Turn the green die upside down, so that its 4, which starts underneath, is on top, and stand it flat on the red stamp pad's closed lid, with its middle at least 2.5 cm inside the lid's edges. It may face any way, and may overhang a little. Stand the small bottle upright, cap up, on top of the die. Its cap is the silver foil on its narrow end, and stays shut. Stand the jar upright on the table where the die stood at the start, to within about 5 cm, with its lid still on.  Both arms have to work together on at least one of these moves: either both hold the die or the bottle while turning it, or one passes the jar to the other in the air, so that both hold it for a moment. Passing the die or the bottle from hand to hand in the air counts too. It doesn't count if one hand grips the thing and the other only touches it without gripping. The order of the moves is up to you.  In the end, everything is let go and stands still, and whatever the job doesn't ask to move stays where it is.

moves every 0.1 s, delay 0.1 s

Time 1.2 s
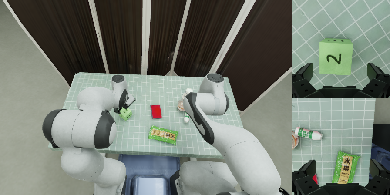C556 R578716362502600495497496400085e572628246 L468757397499600500435500424085e452622304

L501507508500503500500
L501504505
L500504504
L500504503
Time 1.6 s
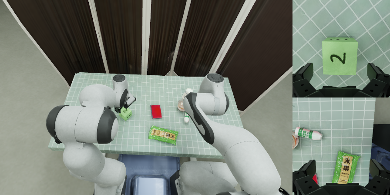C556 R578716362502600495497496400085e572628246 L468757399499600500434500425085e453623307

L500505503
L500504502
L500503502
L500502501
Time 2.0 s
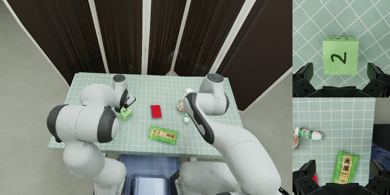C556 R578716362502600495497496400085e572628246 L468759399499600500433500426085e453623308

hold
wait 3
L501506499
L500512499
L500524498
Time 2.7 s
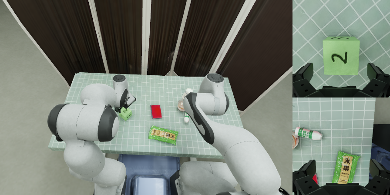C556 R578716362502600495497496400085e572628246 L468759400499600501433500426085e453624310

L500534497
L500539496
L500540496
L501533497
